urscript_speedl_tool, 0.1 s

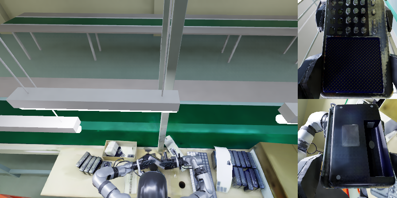R 79 923 340, -99 11 -5, 7 88 48, 80. L 36 918 356, 96 -20 21, 8 87 48, 70. Camera 1073, 0 72 69, 100 0 0

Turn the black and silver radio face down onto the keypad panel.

speedl(in_tool([0.004, -0.001, 0.009, 0.00, 0.00, 0.00]), a=5) # right
rq_move(0) # right
speedl(in_tool([0.000, 0.000, 0.000, 0.00, 0.00, 0.00]), a=5) # left
rq_move(160) # left
